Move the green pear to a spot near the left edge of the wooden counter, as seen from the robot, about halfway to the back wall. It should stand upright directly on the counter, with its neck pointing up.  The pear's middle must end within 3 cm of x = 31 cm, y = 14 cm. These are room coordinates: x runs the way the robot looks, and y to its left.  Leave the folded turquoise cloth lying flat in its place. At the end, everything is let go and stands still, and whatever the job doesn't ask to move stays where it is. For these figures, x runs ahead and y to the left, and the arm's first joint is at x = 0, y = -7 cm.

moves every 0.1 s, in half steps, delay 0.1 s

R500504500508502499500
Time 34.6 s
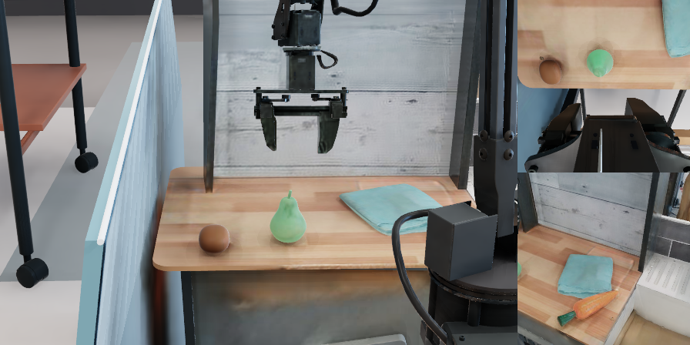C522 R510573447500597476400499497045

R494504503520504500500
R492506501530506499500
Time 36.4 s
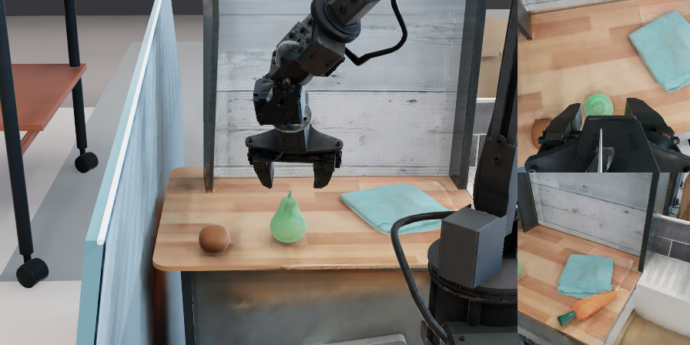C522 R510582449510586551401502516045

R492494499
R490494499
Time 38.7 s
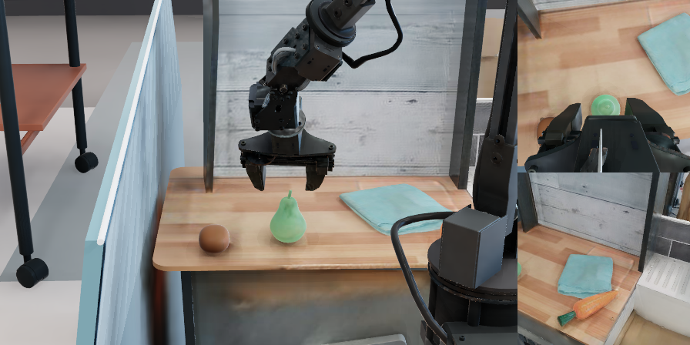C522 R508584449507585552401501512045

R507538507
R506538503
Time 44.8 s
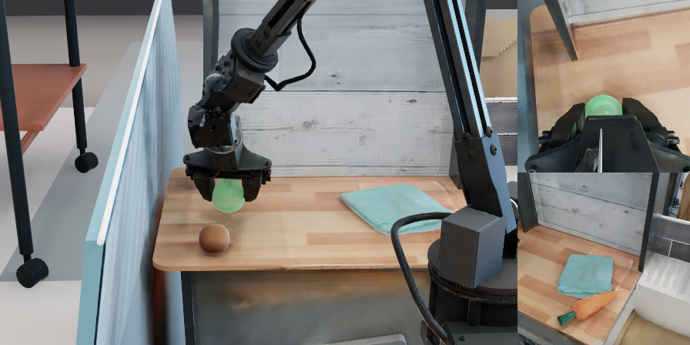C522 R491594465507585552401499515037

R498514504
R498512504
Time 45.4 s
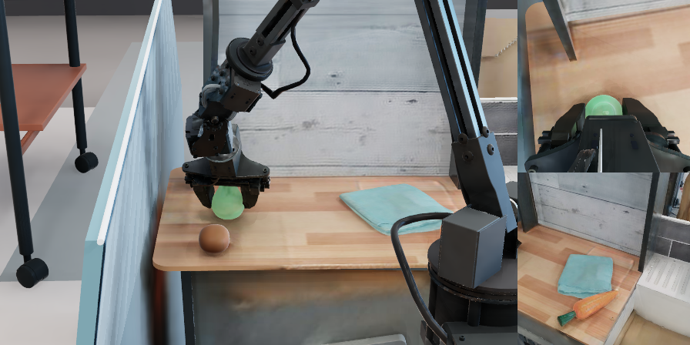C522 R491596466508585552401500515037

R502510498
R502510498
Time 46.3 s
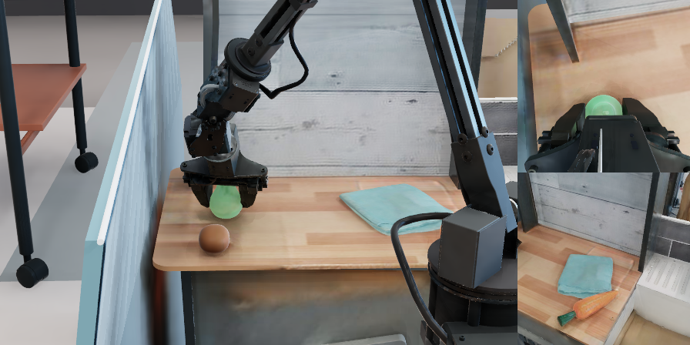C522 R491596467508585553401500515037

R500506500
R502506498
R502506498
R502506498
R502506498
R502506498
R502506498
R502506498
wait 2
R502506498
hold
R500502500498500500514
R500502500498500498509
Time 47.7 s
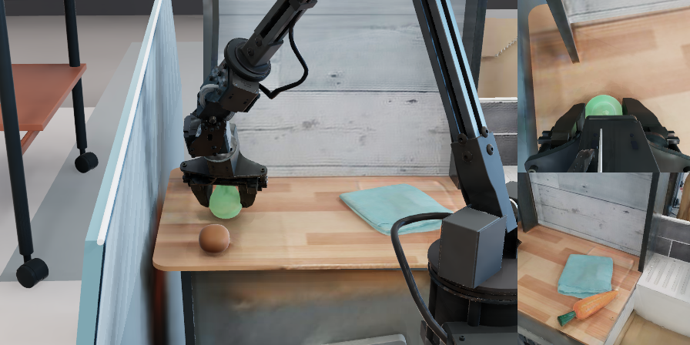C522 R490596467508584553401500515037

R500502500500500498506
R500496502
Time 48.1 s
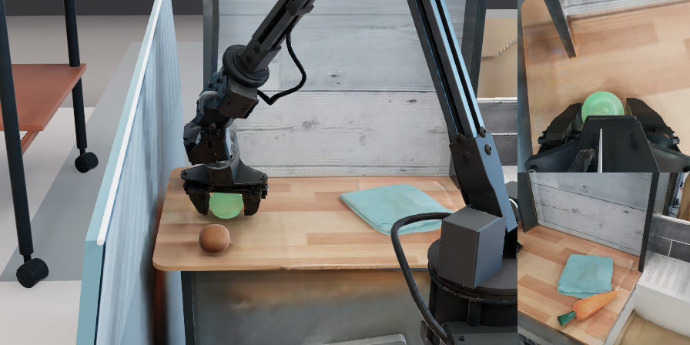C522 R491599466509585551401501516044

R500490504
R498490502
R498480500
R500470498
R495446492
R495426490
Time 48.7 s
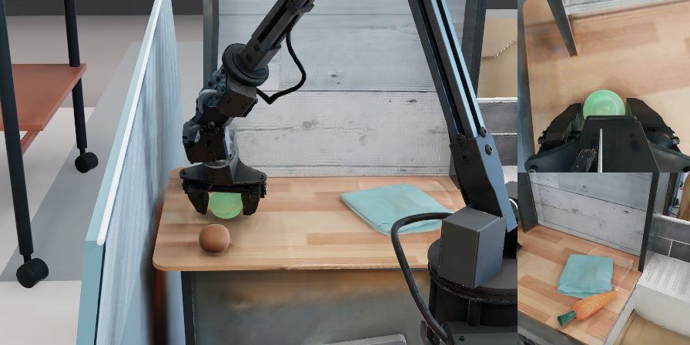C522 R490597466509586551401501516044

R497418490
R499418490
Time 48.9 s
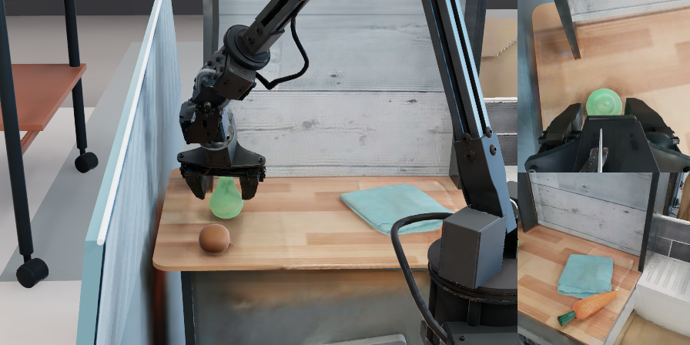C522 R490591464509586551401501515044

R499426488
R501436486
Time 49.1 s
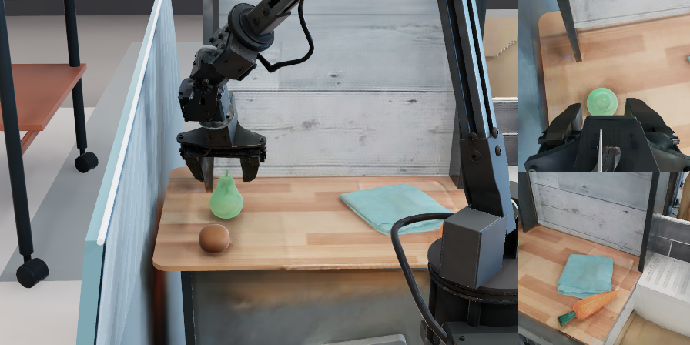C522 R490585463509586551401502516044

R499458490
R500476496
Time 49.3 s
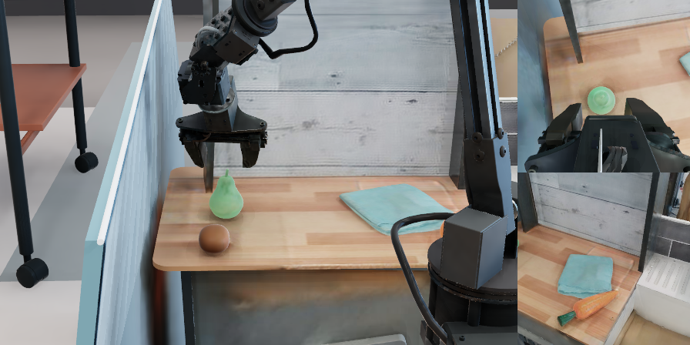C522 R490581462509586551401501516044

R502486500
R502488500
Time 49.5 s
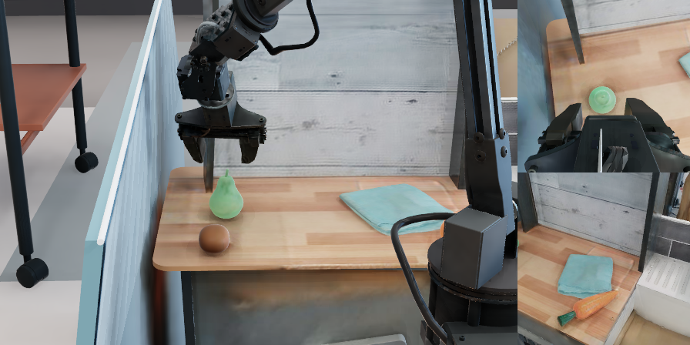C522 R490580462509585551401501515044

R502486500
R502488500
R502488500
R502486500
R502488500
R500486500
R500486502
R502488500
R504488500
R502488500
R500486500
R502486500
R502488500
R502488500
R502486500
R500486500
R502486502
R502488500
R502488500
R502488500
R502488500
R500486502
R500486502
R502490500
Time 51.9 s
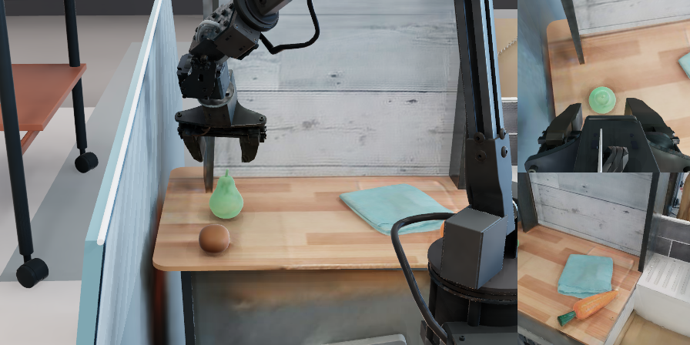C522 R490580462509585551401501515044

R504492500
R502492500
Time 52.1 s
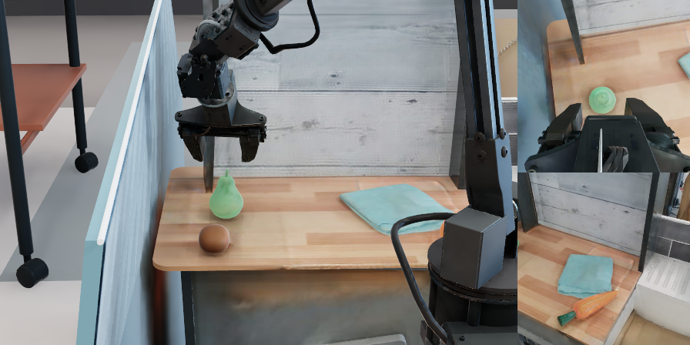C522 R490580462508585551401501515044

R500492500
R502492500
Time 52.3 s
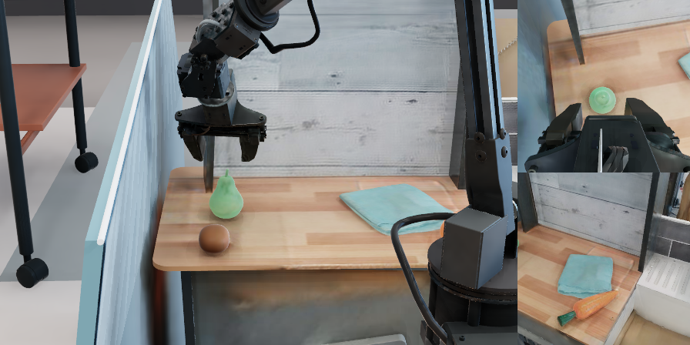C522 R490579462508585552401501515044

R502492500
R502492500
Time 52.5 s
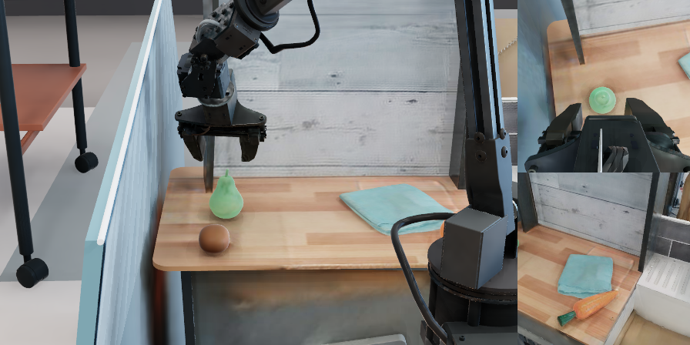C522 R490579462508585552401501515044

R502492500
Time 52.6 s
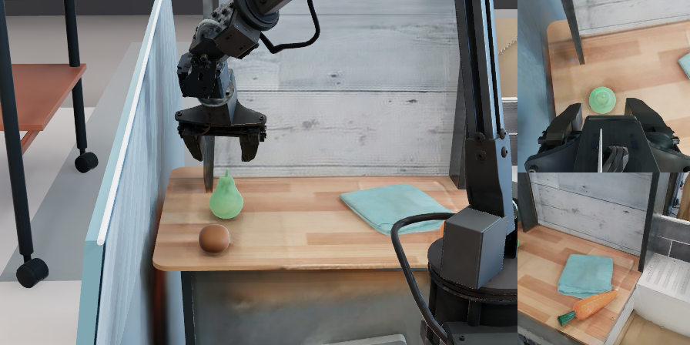C522 R490579462508585552401501515044

done
